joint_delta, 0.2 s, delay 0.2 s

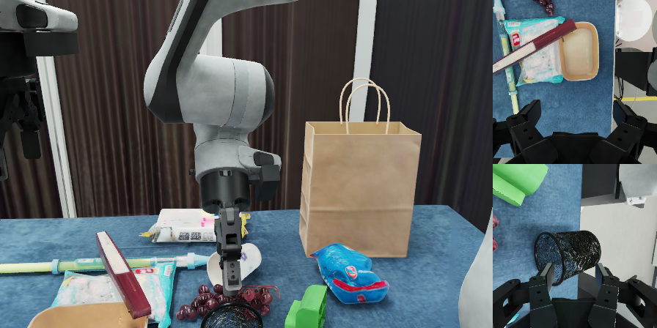R joints 31 19 -4 -122 16 100 58, 325 -21 119, -67 -6 -74, -74 -7 67, 50. L joints 0 -39 0 -154 -1 112 44, 325 244 296, -3 -1 -100, -100 -1 3, 85. Camera -186 -27 462, 95 -3 -32, -3 -100 0

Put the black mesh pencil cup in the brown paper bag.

R503503504477507527497501
